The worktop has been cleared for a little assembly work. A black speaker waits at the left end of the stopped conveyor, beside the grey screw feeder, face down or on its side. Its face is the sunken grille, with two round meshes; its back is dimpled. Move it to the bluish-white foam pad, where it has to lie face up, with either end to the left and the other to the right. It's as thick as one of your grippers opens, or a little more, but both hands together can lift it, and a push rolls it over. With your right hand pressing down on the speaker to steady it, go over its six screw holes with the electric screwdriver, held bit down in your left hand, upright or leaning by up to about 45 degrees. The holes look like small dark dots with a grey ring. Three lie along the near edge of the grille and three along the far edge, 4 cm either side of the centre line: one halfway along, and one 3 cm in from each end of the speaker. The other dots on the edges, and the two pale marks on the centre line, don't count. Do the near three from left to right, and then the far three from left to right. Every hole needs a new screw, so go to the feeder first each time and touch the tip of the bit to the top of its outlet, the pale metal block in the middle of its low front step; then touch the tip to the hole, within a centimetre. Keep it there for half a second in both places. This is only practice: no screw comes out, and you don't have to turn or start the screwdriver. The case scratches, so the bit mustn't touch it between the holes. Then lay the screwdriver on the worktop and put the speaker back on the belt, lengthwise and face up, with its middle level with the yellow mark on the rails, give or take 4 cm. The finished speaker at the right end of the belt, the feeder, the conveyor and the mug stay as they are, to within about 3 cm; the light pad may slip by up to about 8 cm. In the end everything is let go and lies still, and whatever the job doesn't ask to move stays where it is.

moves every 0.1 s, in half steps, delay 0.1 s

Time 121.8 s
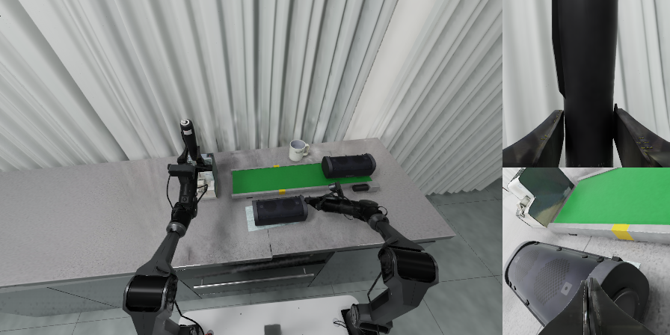C548 R550681366418536544557561555000 L441623388502462592599510502035

R495536484492494491500 L487540517492498503490
R495536484492494491500 L489536516494498502490
R495536484492496491500 L489534516494498502490
R495536484493496493500 L489534516494498502490
R495536484493494493500 L489534516493498500490
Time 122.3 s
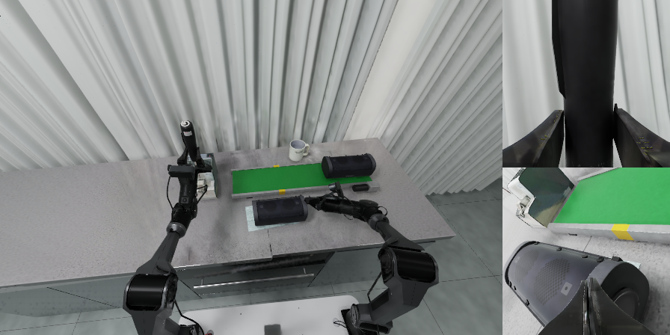C548 R550681366418536544557561555000 L440623388502462592599511503035

R495536484492494491500 L492532514493498500490
R495536484492494491500 L496520509
R495536484492496491500 L498508504
R495536484493496493500
R495536484492494491500 L499496498
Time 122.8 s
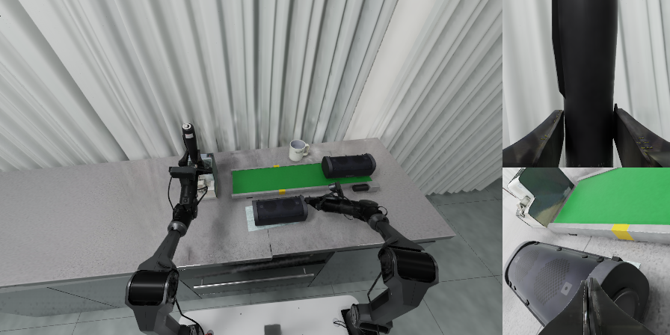C548 R550681366418536544557561555000 L439628390501465594599512503035

R495536484492494491500 L499496498
R495536484493496493500 L499496498
R495536484493496493500 L499496498
R495536484492494491500 L499496498
R495536484492494491500 L499496498
R495536484492496491500 L499496498
R495536484493496493500
R495536484492494491500
R495536484492494491500
R495536484492496491500
R495536484493496493500
R495536484492494491500
R495536484492494491500 L502500499
R495536484493496493500 L501502502498500501490
R495536484493496493500 L500508504
R495536484492494491500 L502512506496500500490
R495536484492494491500 L503514508
R495536484493496493500 L501518509494500502490
R495536484492496491500 L502522511494500502490
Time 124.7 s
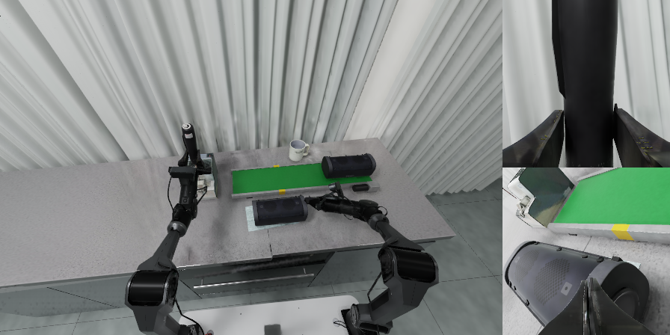C548 R550681366418536544557561555000 L439629390501466594599512503035

R495536484492494491500 L501524513493500500490
R495536484492494491500 L501526513494500502490
R495536484493496493500 L502530515493500500490
R495536484493496493500 L502530515491500501490
R495536484492494491500 L502530515491500501490
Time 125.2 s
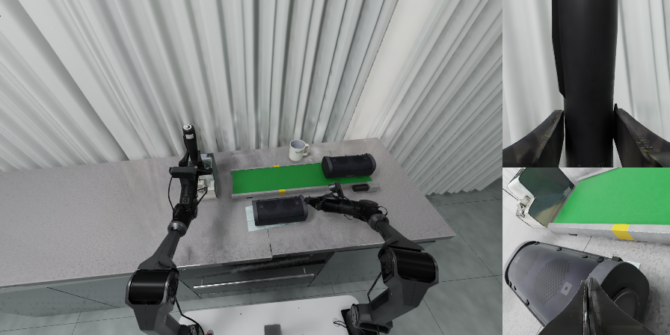C548 R550681366418536544557561555000 L439631391501469595599512503035

R495536484492494491500 L502530515494500502490
R495536484492496491500 L502530515494500502490
R495536484492496491500 L504534517493500500490
R495536484492496491500 L500500500500500500490
R495536484492494491500
R495536484492494491500 L499504503
R495536484492496491500 L499504503
R495536484493496493500 L499506503
R495536484492494491500 L499506503
R495536484492494491500 L499506503
R495536484493496493500 L499506503
R495536484493496493500 L499506503
R495536484492494491500 L499504503
R495536484492494491500 L501504502
R495536484492496491500 L501504502
R495536484493496493500 L499504503
R495536484492494491500 L499504503
R495536484492494491500 L501504502
R495536484493496493500
R495536484493496493500
R495536484492494491500
R495536484492494491500
R495536484492496491500 L501494497502500499490
R495536484493496493500 L501484494504500500490
R495536484492494491500 L507464488507502500490
R495536484492494491500 L513444483512504500490
R495536484492496491500 L533436481509508499490
R495536484493496493500 L554432480508512497490
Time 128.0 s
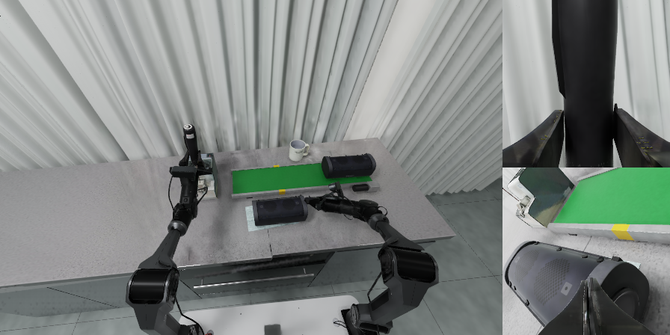C548 R550681366418536544557561555000 L439630392501469595599512503035

R495536484492494491500 L575442483503518493490
R495536484492494491500 L591454487501522490490
R495536484493496493500 L593468490496524486490
R495536484492496491500 L592474491495522484490
R495536484492494491500 L588478494494522483490
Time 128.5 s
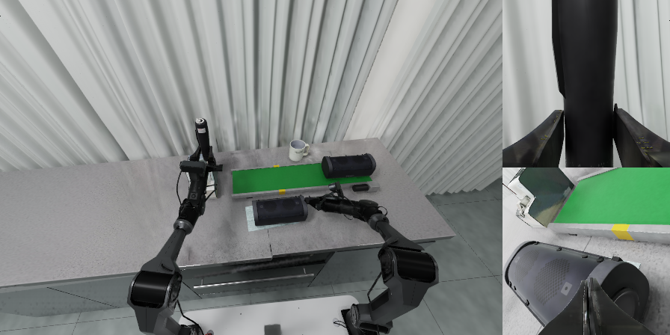C548 R550681366418536544557561555000 L455625391512471595599507490035

R495536484492494491500 L588480494494522483490
R495536484493496493500 L589482495492522484490
R495536484493496493500 L591486497492522484490
R495536484492494491500 L591486497492524484490
R495536484492494491500 L591484497493524481490
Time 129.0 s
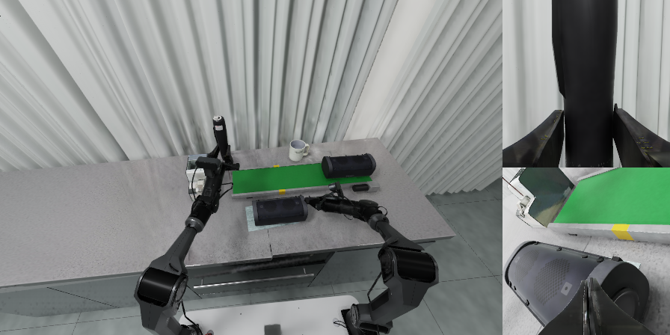C548 R550681366418536544557561555000 L471625392521475595597498478035

R495536484493496493500 L589482495494522483490
R495536484492496491500 L591478494494522483490
R495536484492494491500 L590474492494522483490
R495536484492496491500 L589472491494524483490
R495536484493496493500 L588470489495524484490
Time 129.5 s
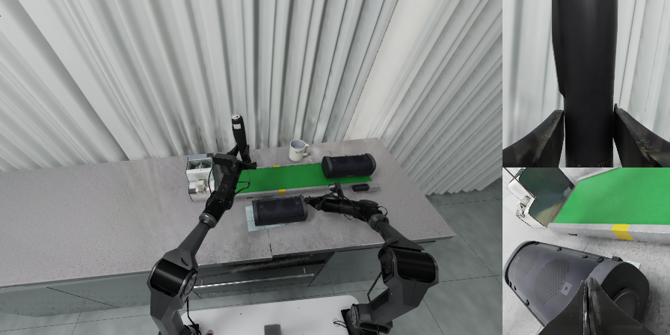C548 R550681366418536544557561555000 L489628394532480593593485465035

R495536484493494493500 L589470486495524484490
R495536484492494491500 L590468485498522485490
R495536484492496491500 L589464484498522485490
R495536484493496493500 L589462484498522485490
R495536484492494491500 L588458482496524483490
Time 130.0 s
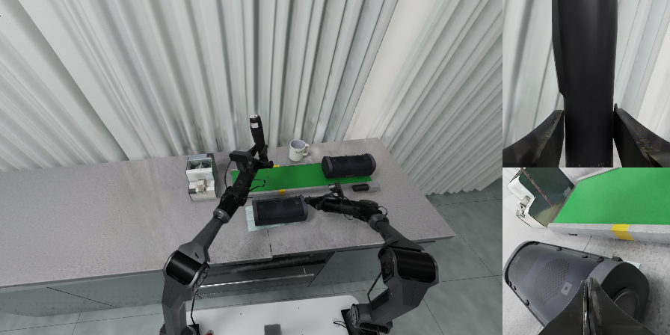C548 R550681366418536544557561555000 L507630396542484589585473455035

R495536484492494491500 L584456480499522484490
R495536484492496491500 L583456478499522484490
R495536484493496493500 L575464473503520486490
R495536484492494491500 L563468472507516488490
R495536484492494491500 L543466470509512492490
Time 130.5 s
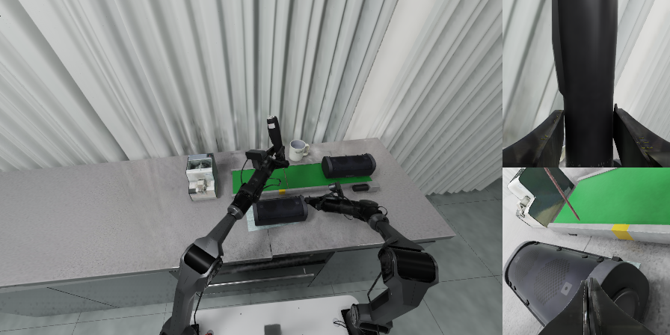C548 R550681366418536544557561555000 L524635397552487584576462447035

R495536484492496491500 L526464469512508492490
R495536484493496493500 L512454466513504491490
R495536484493496493500 L505448466516504492490
R495536484492494491500 L505448466516504492490
R495536484492494491500 L503448467516504492490
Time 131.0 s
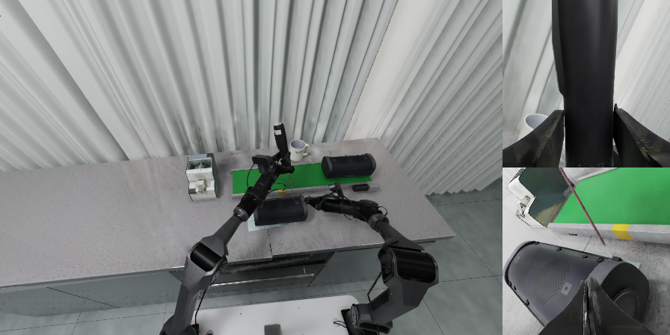C548 R550681366418536544557561555000 L529642397555488583574460446035

R495536484492496491500 L503444467515504493490
R495536484493496493500 L503446467515502493490
R495536484492494491500 L503448467513502494490
R495536484492494491500 L502452466513504494490
R495536484493496493500 L498446468513502494490
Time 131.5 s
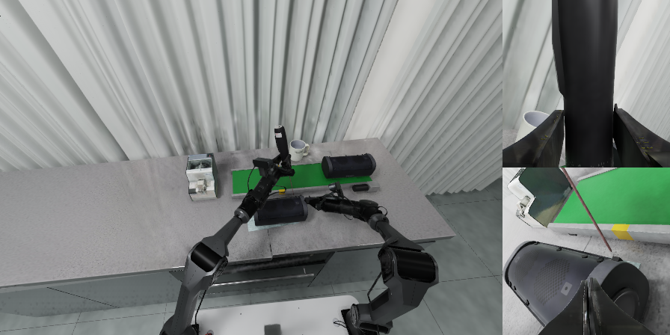C548 R550681366418536544557561555000 L530645396555487582574461445035

R495536484492496491500 L498438471513502491490
R495536484492494491500 L498428471513502491490
R495536484492494491500 L498424471515502493490
R495536484492496491500 L498426471515502493490
R495536484493496493500 L498426471515502493490
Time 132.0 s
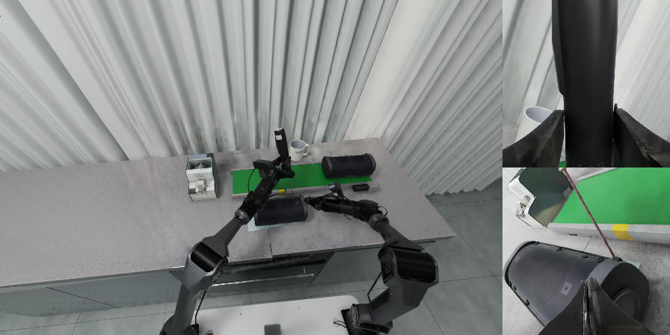C548 R550681366418536544557561555000 L530646396555488582574461445035

R495536484492494491500 L497432473512502492490
R495536484492494491500 L496448479510502494490
R495536484493496493500 L496472490505500497490
R495536484492496491500 L497496499
R495536484492494491500 L500512504
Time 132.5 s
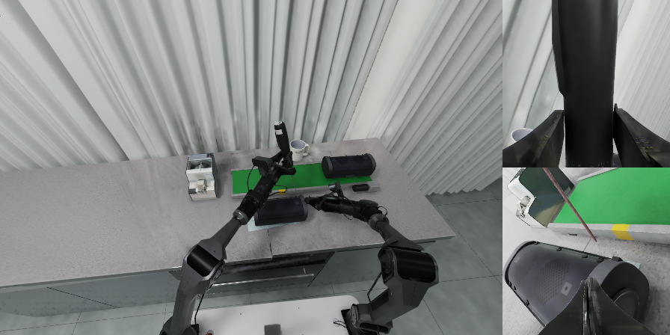C548 R550681366418536544557561555000 L530636392555480581571462441035

R495536484492494491500 L502514506
R495536484492496491500 L502514506
R495536484493496493500 L502516506
R495536484492494491500 L502516506
R495536484492494491500 L502516506
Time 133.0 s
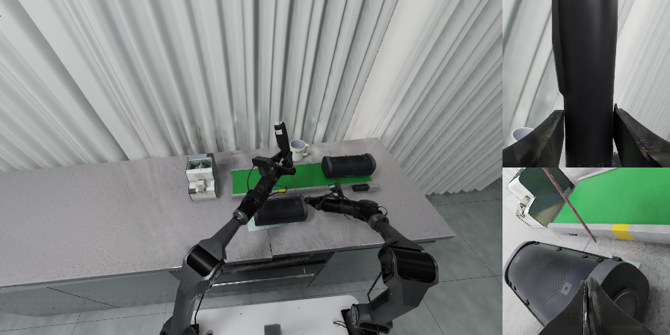C548 R550681366418536544557561555000 L530636392555480581572462442035

R495536484492496491500 L502516506
R495536484492496491500 L502514506
R495536484492494491500 L500510504
R495536484492494491500 L499506503
R495536484493496493500
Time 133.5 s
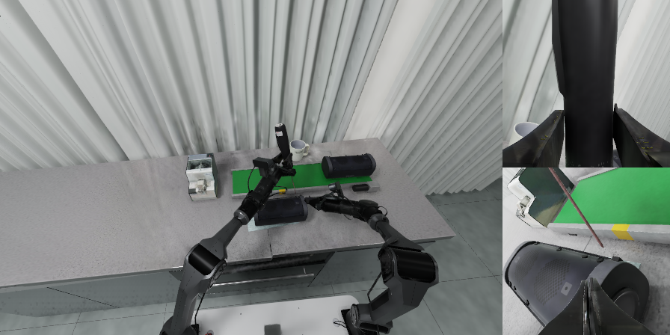C548 R550681366418536544557561555000 L530639393556482581572461442035

R495536484493496493500
R495536484492494491500
R495536484492494491500
R495536484493496493500
R495536484492496491500
R495536484492494491500
R495536484492494491500
R495536484492496491500
